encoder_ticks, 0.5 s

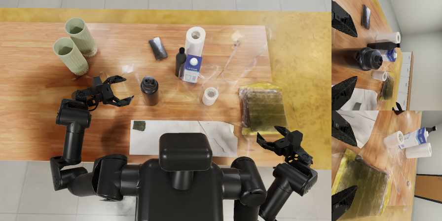R joints 35 -8 -58 -138 -4 43 73, 265 -442 136, 75 31 -59, 36 -93 -3, 95. L joints 5 45 21 -125 31 42 -62, 434 217 232, 42 -82 -38, -89 -46 2, 95. Camera 6 41 1210, 30 1 -95, 2 -100 -1
2443,1959,1385,473,1997,2542,2880,95,2106,2556,2282,626,2406,2522,1346,95

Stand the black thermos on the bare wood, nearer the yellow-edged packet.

2443,1959,1385,473,1997,2542,2880,95,2063,2571,2239,616,2408,2532,1350,95
